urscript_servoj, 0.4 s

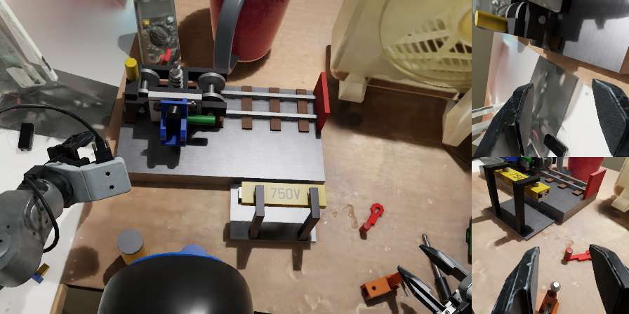R joints 85 -78 -30 -1 92 -55 64, 151 -311 110, 80 55 -25, 59 -80 12, 39. L joints -45 78 -28 -46 -14 56 -29, 334 136 94, 79 -30 -54, -60 -18 -78, 43. Camera -3 -2 716, 46 -10 -88, -5 -99 9
servoj([1.4836, -1.3553, -0.5231, -0.0143, 1.5978, -0.9560, 1.1156]) # right
rq_move(134) # right
servoj([-0.7866, 1.3606, -0.4904, -0.7973, -0.2398, 0.9717, -0.5112]) # left
rq_move(121) # left

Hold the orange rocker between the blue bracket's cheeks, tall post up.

servoj([1.8939, -1.1699, -0.6946, -0.3170, 1.4214, -0.8012, 0.7527]) # right
rq_move(136) # right
servoj([-0.3415, 1.3434, 0.0677, -0.6369, -0.5863, 0.9359, -0.5372]) # left
rq_move(117) # left
